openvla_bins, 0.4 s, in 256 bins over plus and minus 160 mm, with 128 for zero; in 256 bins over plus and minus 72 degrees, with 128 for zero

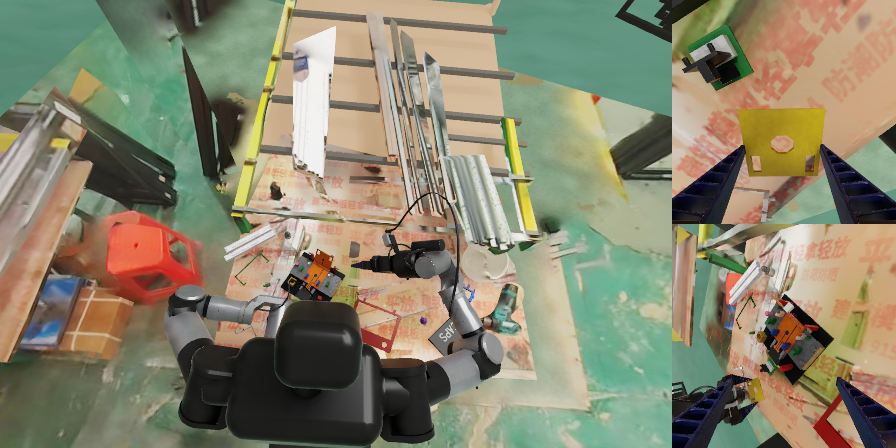R 97 149 1203, -70 5 71, 71 14 69, 102. L -190 407 1284, -2 41 91, 59 74 -33, 75. Camera 1379, 1 -42 -91

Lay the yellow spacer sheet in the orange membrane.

128 128 128 128 128 128 254 129 117 117 128 126 124 155
